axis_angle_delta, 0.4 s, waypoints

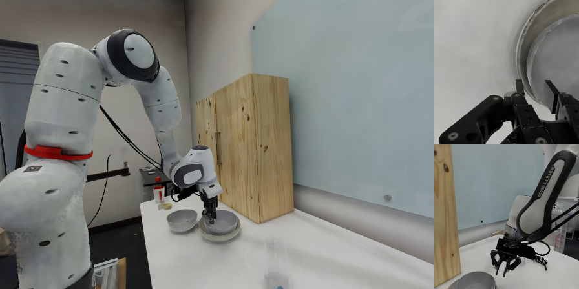R 461 219 131, 21 21 -95, 70 65 30, 28. Camera 153 -476 498, 45 89 -5, 89 -45 -6

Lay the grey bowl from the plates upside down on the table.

position: 1.5 2.4 -6.8; rotation: 0.74 -0.16 -0.66 4.4; gripper: 2.8
